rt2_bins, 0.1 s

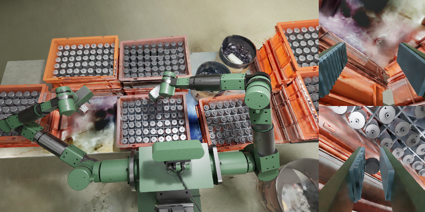R 397 33 197, 16 14 -98, -62 78 1, 17. L 334 441 240, 16 14 -98, -68 74 0, 59. Camera -24 52 1128, 35 -1 -94, -6 -100 -1

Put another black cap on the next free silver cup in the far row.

0 126 151 127 129 127 126 255 128 128 128 128 128 128 78
